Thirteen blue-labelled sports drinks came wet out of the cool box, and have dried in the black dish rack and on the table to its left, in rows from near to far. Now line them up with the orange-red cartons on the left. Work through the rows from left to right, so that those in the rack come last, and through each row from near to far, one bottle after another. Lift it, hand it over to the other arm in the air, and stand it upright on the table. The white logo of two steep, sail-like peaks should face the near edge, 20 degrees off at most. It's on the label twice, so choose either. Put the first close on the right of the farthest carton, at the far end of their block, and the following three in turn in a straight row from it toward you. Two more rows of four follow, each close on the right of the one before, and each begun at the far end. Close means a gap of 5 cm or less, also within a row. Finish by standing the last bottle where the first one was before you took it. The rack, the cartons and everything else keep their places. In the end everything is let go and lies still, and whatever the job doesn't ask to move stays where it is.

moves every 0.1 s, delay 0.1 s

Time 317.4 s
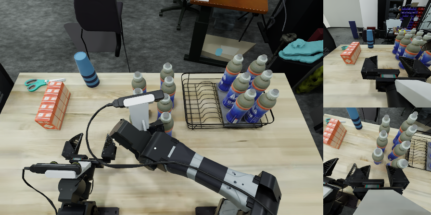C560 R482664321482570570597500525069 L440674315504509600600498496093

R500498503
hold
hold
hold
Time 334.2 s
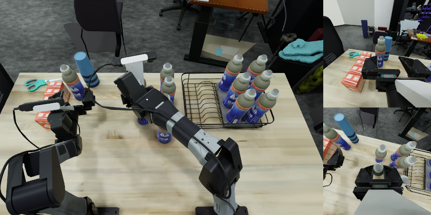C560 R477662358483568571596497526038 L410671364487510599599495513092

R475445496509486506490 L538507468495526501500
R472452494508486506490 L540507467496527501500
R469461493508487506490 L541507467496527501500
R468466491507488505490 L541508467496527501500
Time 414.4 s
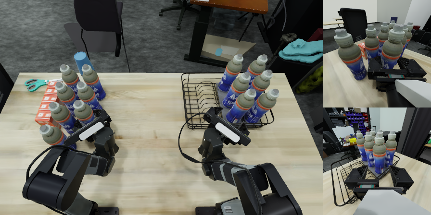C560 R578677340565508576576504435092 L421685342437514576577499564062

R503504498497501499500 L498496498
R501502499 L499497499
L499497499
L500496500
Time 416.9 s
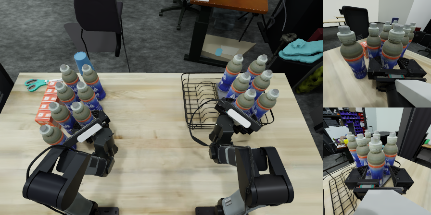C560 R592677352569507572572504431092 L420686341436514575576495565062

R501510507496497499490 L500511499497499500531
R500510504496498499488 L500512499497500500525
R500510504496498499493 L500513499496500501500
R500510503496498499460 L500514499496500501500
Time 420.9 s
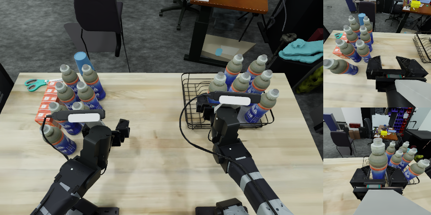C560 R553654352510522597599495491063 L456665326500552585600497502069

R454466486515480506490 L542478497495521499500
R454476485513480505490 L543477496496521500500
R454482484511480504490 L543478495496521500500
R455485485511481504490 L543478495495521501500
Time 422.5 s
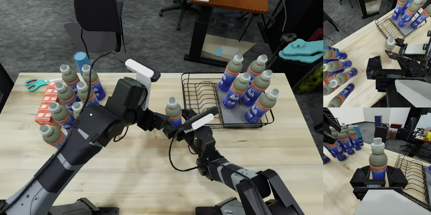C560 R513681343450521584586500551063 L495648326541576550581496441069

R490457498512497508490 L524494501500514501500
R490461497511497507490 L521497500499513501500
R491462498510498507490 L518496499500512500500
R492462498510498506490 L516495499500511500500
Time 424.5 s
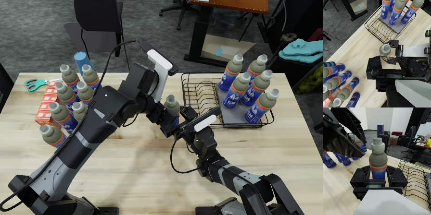C560 R509671342446510584584501554063 L504647330548579538566496425069

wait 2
L505507508500498498500
L510514516499496497500
L515516520497494496500
L516520517494493497500
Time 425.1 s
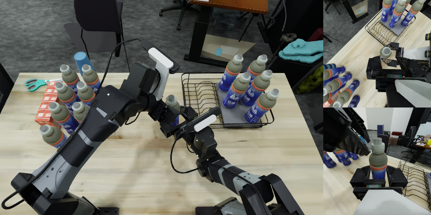C560 R509671342446510584584501554063 L507648333549577540567496425069

L516513514494493497500
L515502512496492495500
L511494508498494495500
L506494505499495496500
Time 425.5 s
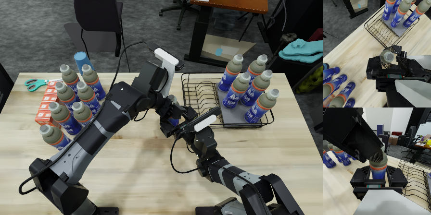C560 R509671342446510584584501554063 L511653337548579537570490429069

L503496504500497498494
L502498503500497499494
L502499502500498499492
L502500502500498499495
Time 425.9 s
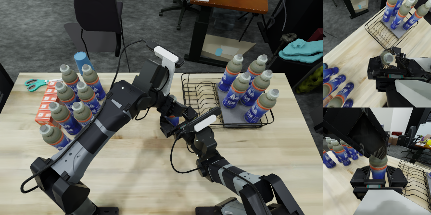C560 R509671342446510584584501554063 L512652338549578538571489431062

L502500502500498499460
L501500502501499500460
L502500499500500499461
L503501499499500499463
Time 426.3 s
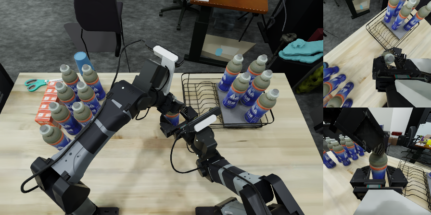C560 R509671342446510584584501554063 L512652339548578539573489432038

R500502499500500500530 L503500499500500499463
R500504499499499499530 L503500499500500499463
R500506499499500499524 L497499508500497499490
R500527496493499497500 L488492517502494498490
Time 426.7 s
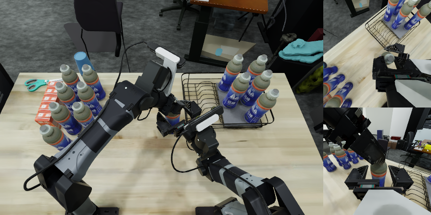C560 R509663343446502584584500554091 L513655338547580537573488432038

R501540496489499495500 L478484528504491498490
R501541496489500495500 L470481536506489498490
R500541495489499495500 L460478536508486499490
R501541496489499495500 L454473531509484499490
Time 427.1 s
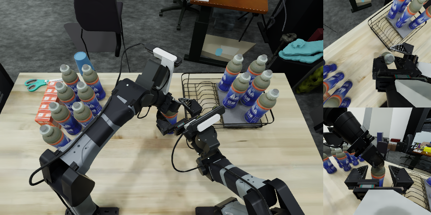C560 R509661343446500584584500554091 L509659343544582537577487438038

R506539489490504496500 L452470516510485499490
R510534482492508497500 L450471502509485499490
R520525479495515499500 L448470489509486499490
R527512479498519500500 L448466484510487499490
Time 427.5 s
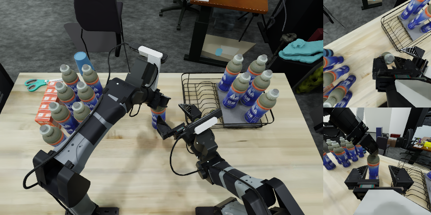C560 R510669340449507586586500551091 L497661347535583544586491449038

R536509487499523501500 L449464484511487499490
R541510494498525501500 L448466485511486499490
R544513501498526501500 L448470486511486500490
R546512504498526501500 L448474485510486501490
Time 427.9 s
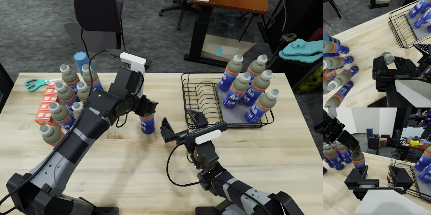C560 R518668337466505594594500534091 L485659339530582549591492458038

R546512506498525501500 L448475485509485501490
R545513508498524501500 L447476485509484500490
R545514509498524500500 L446478483508484500490
R547514510498524500500 L446480481507484500490
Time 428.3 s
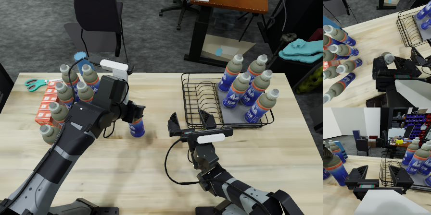C560 R529668340488503599599501512091 L473657334523581554595494470038

R548509511499524500500 L447482481506483501490
R547505512500524501500 L448483481506483501490
R545501513502523501500 L448485482507483501490
R544498513503523502500 L447486483507483502490
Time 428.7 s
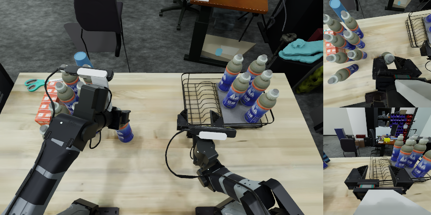C560 R542671344510504599599499490091 L461656327515581557598494484038

R543500512501523501500 L446487484507483502490
R543501511501523501500 L446489484506484502490
R543499512502524501500 L446491485506484503490
R543501512502524500500 L447492485506485503490
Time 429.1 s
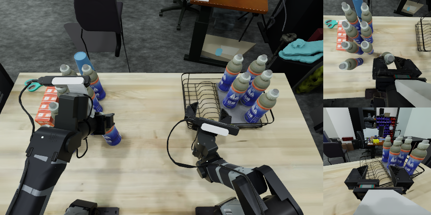C560 R554670349532502595595500468091 L447656322505579561600493500038

R542501512502524500500 L450493485506486503490
R539502511501522500500 L454493486505488504490
R530503507500517500500 L467492489505492504490
R526502506500515500500 L473493492505495504490
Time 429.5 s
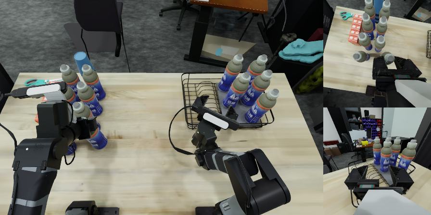C560 R565670355551500586586501449091 L433658318494579561598494518038

R523503507500514499500 L476495492505496503490
R521503507500513499500 L476495494505495503490
R519504505500512499500 L479493495505496504490
R515503503500509499500 L485490496505498504490
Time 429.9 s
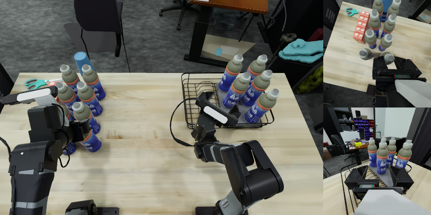C560 R570670358561499579579501439091 L426660317490579560597494524038

R514503503500508500500 L489491497505499504490
R513504503499508499500 L490492498505500504490
R513504504499508500500 L491495498504500504490
R513505504499508499500 L490496498504499504490
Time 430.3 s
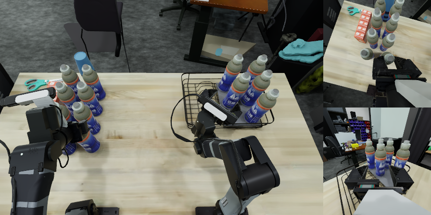C560 R573670359566498575575502434091 L425662316489580560597494525038

R513505504499508499500 L490496498504499503490
R511506503498506499500 L490493498505499503490
R509505501498505500500 L491490498505499504490
R507504499499503500500 L493488499505500504490
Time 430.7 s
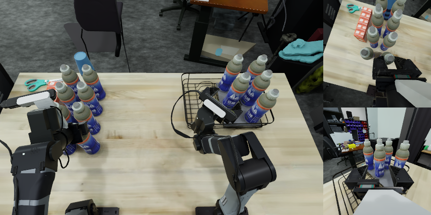C560 R575670361569498572572502431091 L424664316489580559596494526038

R506505499 L493487499505500504490
R506505499 L493487499505500504490
R506505499 L493487499505500504490
R504505499 L493488499505500504490
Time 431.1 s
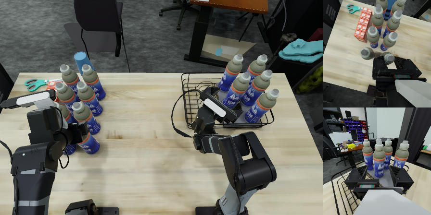C560 R576670361570498571571501430091 L424664316489580560596494526038

R502503500 L495492499503500503490
L497497500
hold
hold
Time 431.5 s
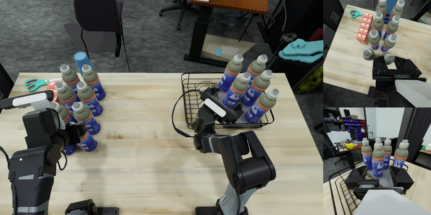C560 R577671361571498570570501429091 L423661316487577562597496525038

hold
hold
R510501509 L499505501498499499490
R519502517 L499509502497499499490
R525502524 L499512503495499499490
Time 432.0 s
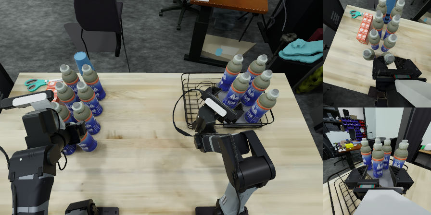C560 R579671362573498569569501427091 L423662316487577562597496525038

R523502529 L499514504495499499490
R518502529500495499500 L499513503495499499490
R514503528499495499500 L499511502496499499490
R509504523498494500500 L499508502497499499490
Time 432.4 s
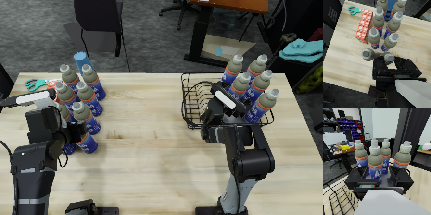C560 R590672369575497566566502425091 L423664317488580559597496525038

R506502520499494500500 L500506501
R501501514499495500490 L500506500498499499531
R497502510499495500490 L500507499498499499531
R495502507499496500488 L500508498498499499525
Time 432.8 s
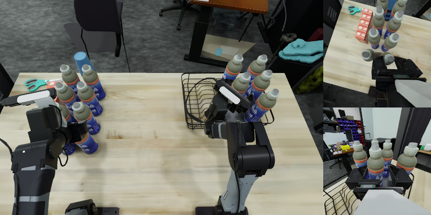C560 R593672373574498567567502426085 L422664318488579559597496525054

R495502506499496500493 L501512494495499499500
R496503505499497500460 L501513494495499498500
R497503504499497500460 L501514494494499498500
R498503502498499500460 L501514494494499498500
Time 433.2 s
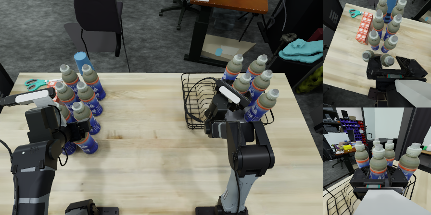C560 R592672375572497569569502428065 L422663318487578561597496525067

R499503502499499500460 L501514494494499498500
R499489501499499500460 L501514495494500498500
R499475500 L501513496495500499500
R499461499 L502503497497503499500
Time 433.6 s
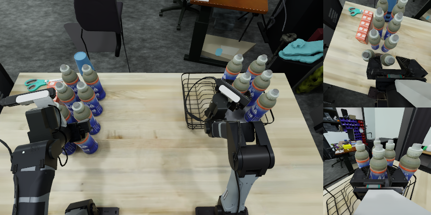C560 R592672375572499569569500428065 L422665318487580559597496526067

R499447496504500500490 L502493497500506500500
R499434496508500500490 L503479500503510501500
R499421496511500500490 L505466503506515501500
R499422497515500500490 L505467506507513501500
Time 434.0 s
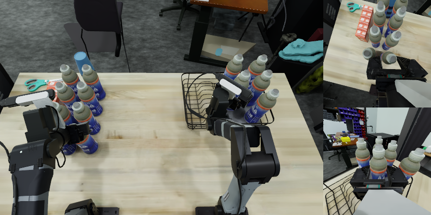C560 R592672375571508570570490430065 L421665315490582557597496523067

R499424498519501500490 L506476507506510501500
R496417497519499500490 L510477506505513501500
R497425496517500500490 L507479505504511501500
R497427496517500500490 L506480506505508501500
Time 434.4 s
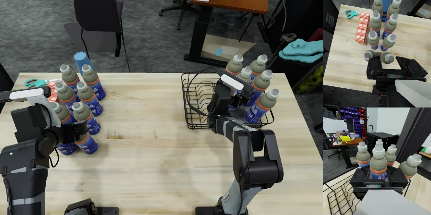C560 R592667375571509570571490430064 L422659316494580560599496515067

R494417496518499500490 L508475505506511501500
R494422495517499500490 L507478504505510501500
R496425494518499500490 L506479506505508501500
R489418494519496500490 L512478508506512501500
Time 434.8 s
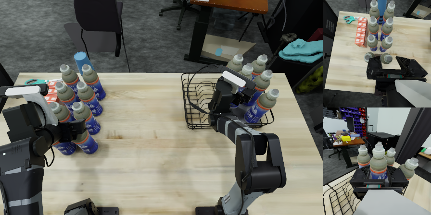C560 R591663375570509571571490431064 L422655317498578562600496508067

R489424494517496500490 L510481507505510500500
R491427494517497500490 L508483506505508500500
R485419494518495500490 L512478506506511500500
R485424494517495500490 L511480506505510500500
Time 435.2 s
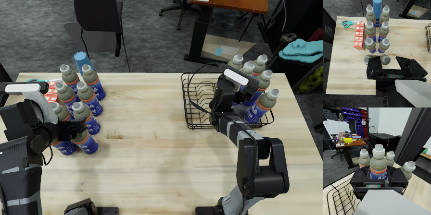C560 R591659375568509572573490432064 L424653318502577564600496502067

R487426494518496500490 L508482506506508501500
R490429495518498500490 L506487504504506501500
R482426493517494501490 L513484507506510500500
R482428492517494500490 L513484507506509500500
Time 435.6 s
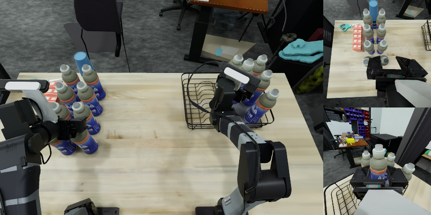C560 R589656375566509574575491435064 L425651318506576565600495496067

R484427492518495501490 L511485507505508500500
R478422491518492501490 L517481510507512501500
R482427491517494501490 L515482510507511501500
R485429492518495501490 L513483508506509501500
